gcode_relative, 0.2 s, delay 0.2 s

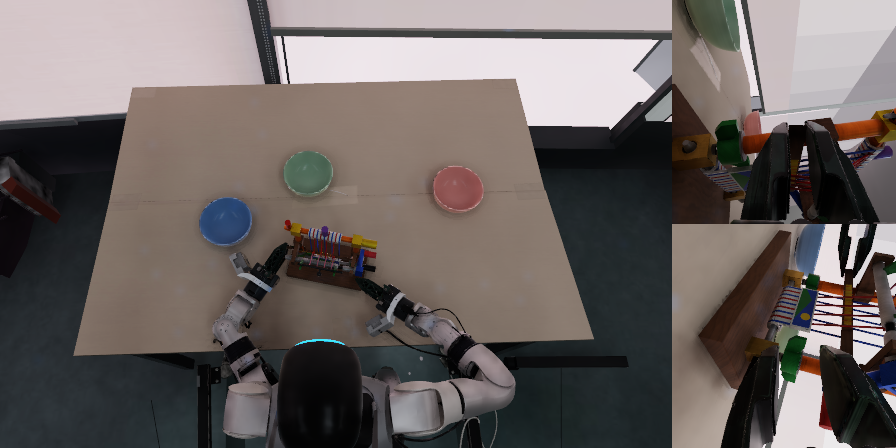R 273 -73 69, 58 78 -23, 1 28 96, 24. L 349 105 111, 82 -55 15, -16 3 99, 10. Camera -1 -8 1077, 39 -1 -92, -1 -100 0

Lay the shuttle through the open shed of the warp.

T2 G91 G1 X0.2 Y0.2 Z0.4 A0.0 B0.0 C0.0 S0.0
